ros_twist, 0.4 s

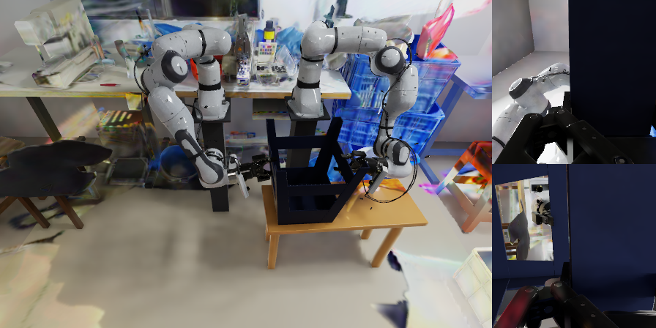R -416 -328 -63, -2 98 20, 1 -20 98, 72. L -423 -52 -63, 3 -98 20, 0 -20 -98, 72. Camera -1305 118 750, 74 -3 -67, -4 -100 0

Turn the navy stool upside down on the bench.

right_twist: {linear: {x: -0.001, y: -0.023, z: 0.002}, angular: {x: -0.04, y: -0.01, z: -0.01}}
right_gripper: {position: 0.088}
left_twist: {linear: {x: 0.000, y: 0.022, z: 0.001}, angular: {x: 0.06, y: 0.00, z: 0.00}}
left_gripper: {position: 0.088}
